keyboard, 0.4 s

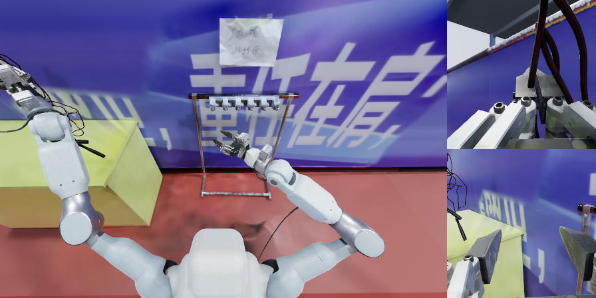R -26 511 530, -78 -5 62, 62 0 78, 60. L -765 213 605, -61 -56 56, 68 0 74, 3. Camera 1550, 0 75 66, 100 0 0

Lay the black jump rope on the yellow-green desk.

L> a32 f35 w3 k2 q2 l2 x3
